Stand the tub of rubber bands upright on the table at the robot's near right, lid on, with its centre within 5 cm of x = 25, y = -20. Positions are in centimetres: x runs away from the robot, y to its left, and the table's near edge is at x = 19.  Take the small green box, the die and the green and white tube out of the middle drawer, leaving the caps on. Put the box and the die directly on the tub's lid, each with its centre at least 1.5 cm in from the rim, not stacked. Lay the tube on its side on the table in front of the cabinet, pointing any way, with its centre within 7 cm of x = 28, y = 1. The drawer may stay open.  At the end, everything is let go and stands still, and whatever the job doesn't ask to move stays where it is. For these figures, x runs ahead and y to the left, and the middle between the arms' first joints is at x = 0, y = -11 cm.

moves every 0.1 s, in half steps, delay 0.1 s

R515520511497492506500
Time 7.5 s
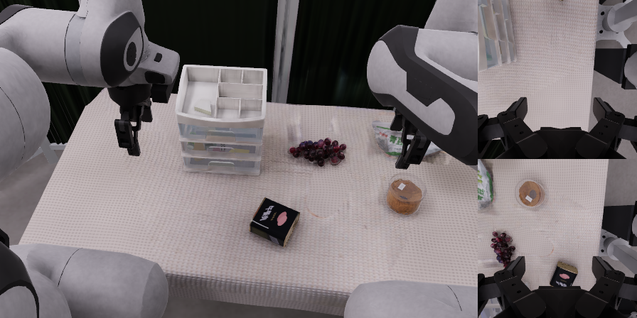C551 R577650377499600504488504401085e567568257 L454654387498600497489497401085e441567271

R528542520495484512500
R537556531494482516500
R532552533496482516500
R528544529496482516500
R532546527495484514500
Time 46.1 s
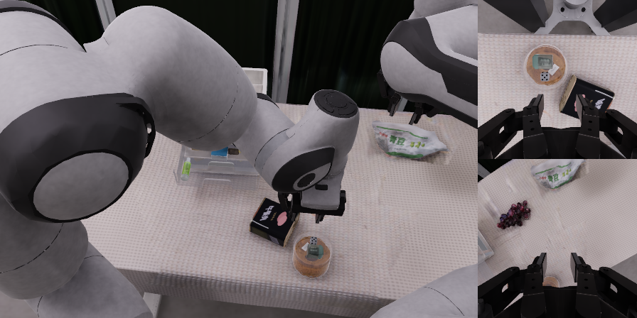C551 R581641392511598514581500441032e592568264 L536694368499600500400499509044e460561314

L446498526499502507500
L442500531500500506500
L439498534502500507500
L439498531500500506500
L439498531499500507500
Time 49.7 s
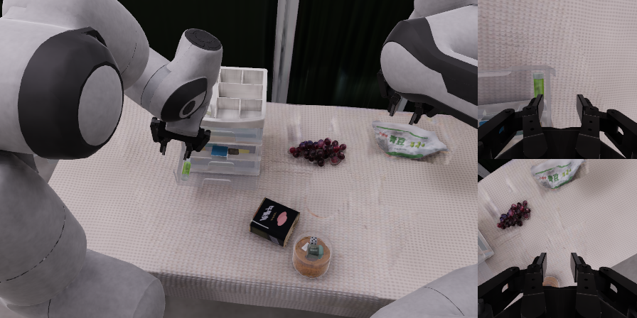C551 R581641392511598514581500441032e592568264 L463693409474596501404474507044e449561321

L492546500
L493544502
L494530503
L496524502
L501512501
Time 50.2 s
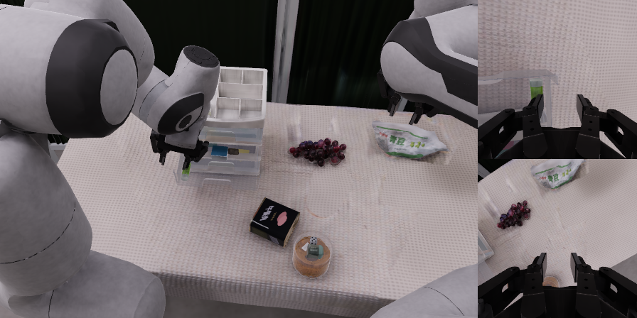C551 R581641392511598514581500441032e592568264 L462702409474596501404474507044e451562327

L506508500
L514506499
L521504498
L524502498
L522502496
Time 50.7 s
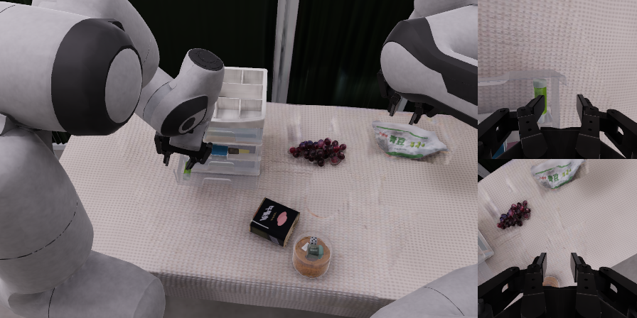C551 R581641392511598514581500441032e592568264 L465703409474596502404474507044e452563328

L521500498
L520500496
L515484498
L511468500500498503500
L521454498501498514482
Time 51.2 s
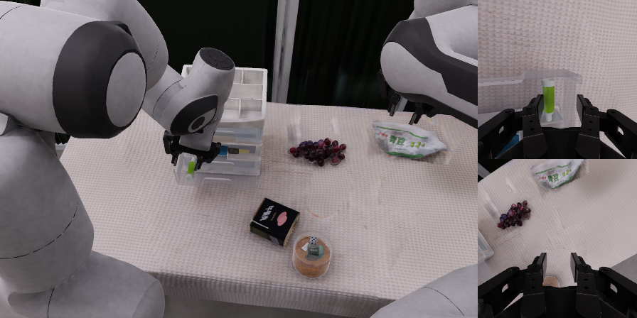C551 R581641392511598514581500441032e592568264 L469702409473596502404473507044e453563328

L535454494501498525482
L530476497501500520485
L510494501500500506494
L486508503
L493502502
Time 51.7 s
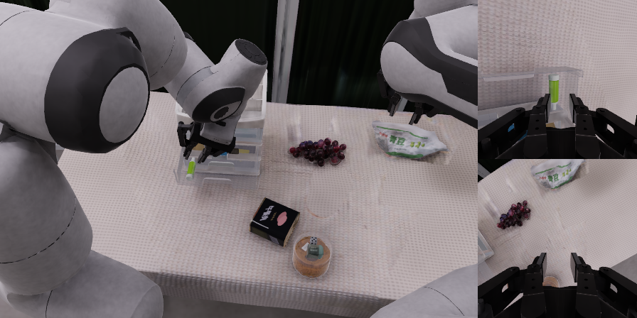C551 R581641392511598514581500441032e592568264 L474695409462592502408462506026e454562326

L507498498
L504498498
hold
hold
hold
